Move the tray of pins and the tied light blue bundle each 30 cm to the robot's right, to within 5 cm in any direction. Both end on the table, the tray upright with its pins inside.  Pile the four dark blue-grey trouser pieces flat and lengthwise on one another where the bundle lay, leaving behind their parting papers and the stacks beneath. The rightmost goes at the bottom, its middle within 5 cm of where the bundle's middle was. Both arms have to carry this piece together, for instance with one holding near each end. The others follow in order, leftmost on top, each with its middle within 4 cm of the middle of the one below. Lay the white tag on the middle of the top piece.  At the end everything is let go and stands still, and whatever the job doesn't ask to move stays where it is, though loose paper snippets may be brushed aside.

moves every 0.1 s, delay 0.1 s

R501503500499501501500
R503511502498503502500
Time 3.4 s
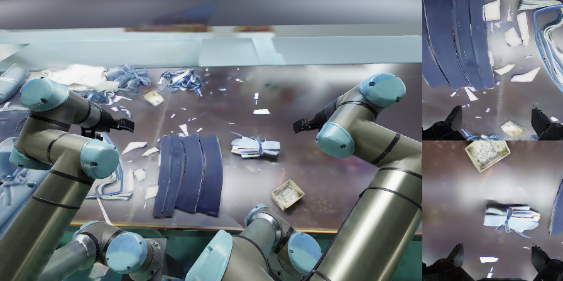C549 R591624368500589546400500500087 L413621369502587549400502501088

R506524504496507504500
R509537505493511506500
R510548505491515507500
R510558504489518508500
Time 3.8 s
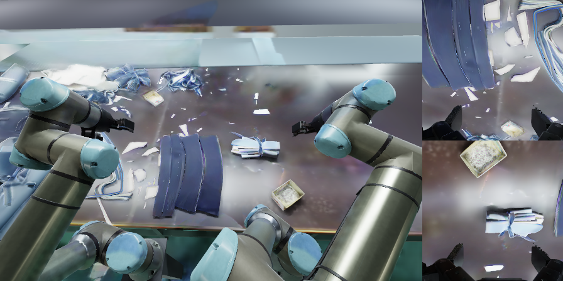C549 R593633369499591541401495510087 L413621369502587549400502501088

R508566503488521508500
R507572500486523508500
R504576497486524506500
R501577492485525504500
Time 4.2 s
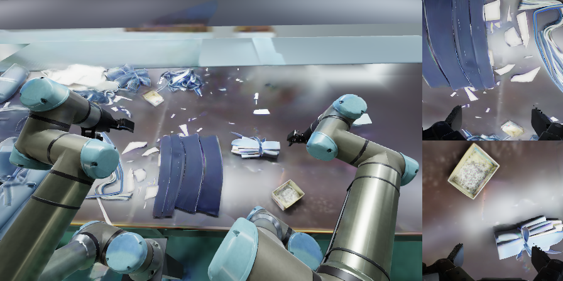C549 R596657370499597526408489537087 L413621369502587549400502501088

R497577487485525503500
R494573483486524501500
R493570480487523500500
R492563478488521498500
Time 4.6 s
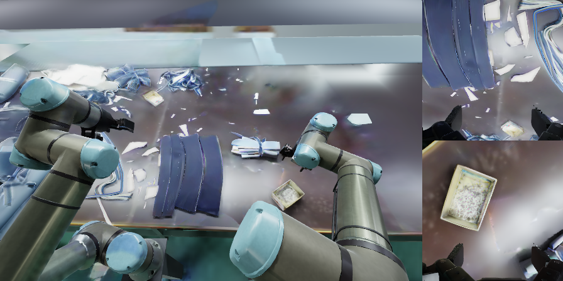C549 R595684365501600508424496565087 L413621369502587549400502501088

R492555477489520497500
R492546478490517496500
R493537480492514496500
R494527484494510497500
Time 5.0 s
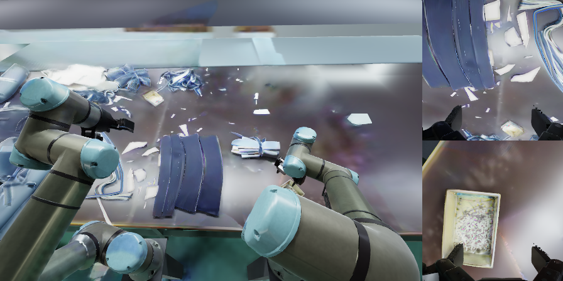C549 R592704357505600493442508581087 L413621369502587549400502501088

R496516490497506498500
R499507496
R500502499
hold
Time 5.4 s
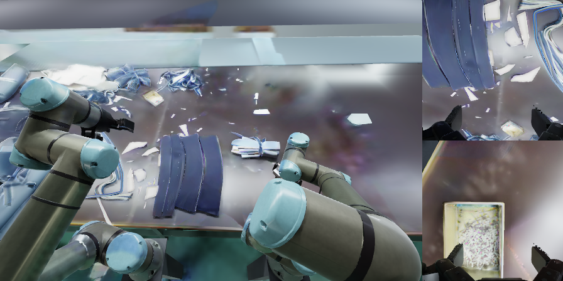C549 R591710353507599489448513584087 L413621369502587549400502501088

hold
hold
R500506500500500500460
R500512501500500500460
R500517501500500500460
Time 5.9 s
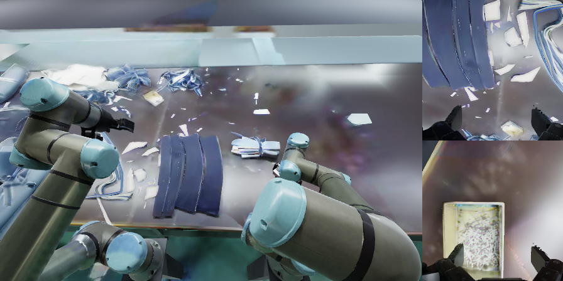C549 R591711353507599489448513584077 L413621369502587549400502501088

R500517502500500500462
R500516501500500500479
R500516502500500500484
R500515501
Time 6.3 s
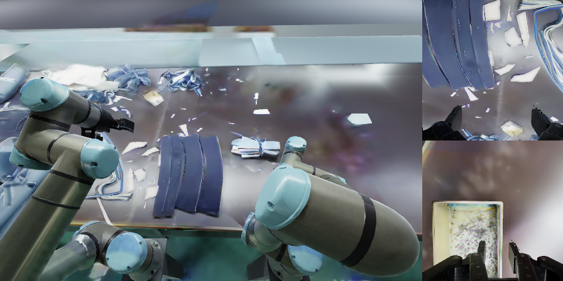C549 R591717354507599489448513584032 L413621369502587549400502501088

R500514501
R500511501
R500506501500501500470
R500502501500501500470
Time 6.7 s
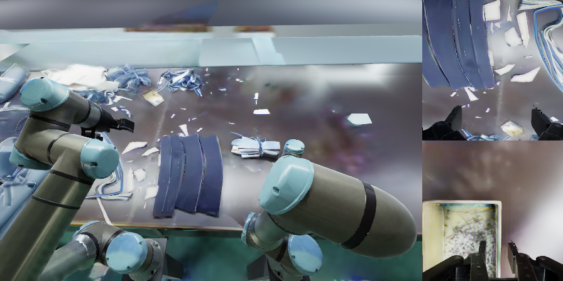C549 R591721354507599489448513584030 L413621369502587549400502501088

R500500500500500500471
R500500500500500500488
hold
hold
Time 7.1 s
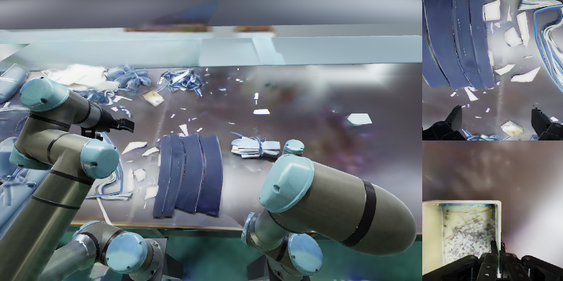C549 R591722354507599489448513585003 L413621369502587549400502501088

hold
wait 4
R500494500
R500488500
R500483501
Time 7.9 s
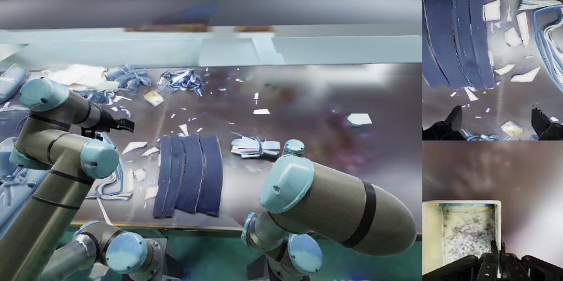C549 R591721354507599489449513585003 L413621369502587549400502501088

R500483501
R500483501
R500483500
R500489501
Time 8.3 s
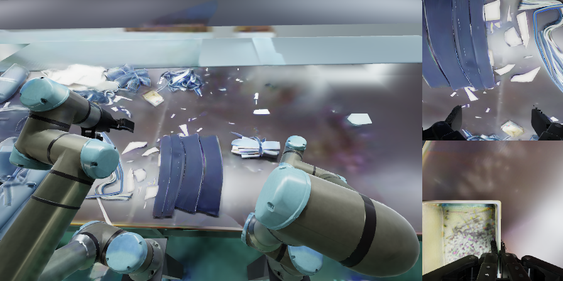C549 R591715354507599489449513585003 L413621369502587549400502501088

R500495501
R500499501
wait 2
R510499503
R534498511
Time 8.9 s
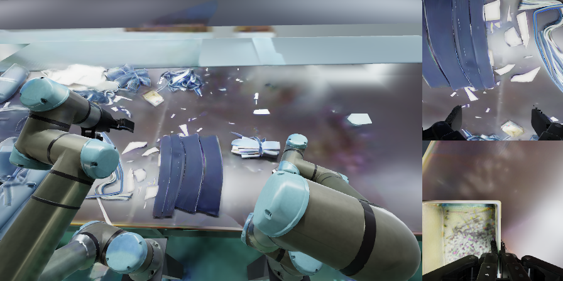C549 R591713354507599489449513585003 L413621369502587549400502501088

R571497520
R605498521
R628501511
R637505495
